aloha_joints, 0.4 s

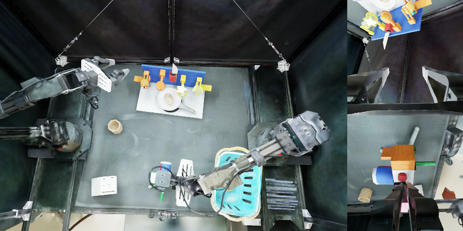R joints 28 8 2 -17 57 41, -182 -23 183, 4 43 -90, -99 11 0, 0. L joints 25 -34 29 25 44 139, 209 181 342, 58 -57 -58, 61 78 -15, 61. Camera -192 -20 1043, 30 0 -95, 3 -100 1
[0.440, -0.590, 0.509, 0.430, 0.775, 2.429, 0.99, 0.484, 0.144, 0.041, -0.297, 1.001, 0.724, 0.00]

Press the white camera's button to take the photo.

[0.440, -0.590, 0.509, 0.430, 0.775, 2.429, 1.00, 0.475, 0.149, 0.061, -0.301, 0.977, 0.729, 0.01]
